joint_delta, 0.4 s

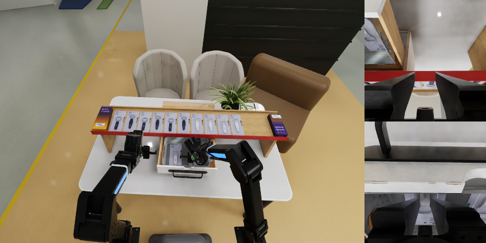R joints 32 122 72 -20 16 32, 392 -56 138, 38 -2 -92, 5 100 0, 17. L joints -6 81 47 -16 0 -3, 369 228 279, 64 -3 -77, 5 100 1, 31. Camera -116 57 1095, 63 -4 -77, -2 -100 3

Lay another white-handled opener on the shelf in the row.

R485476657227444504483 L500500500500500500501
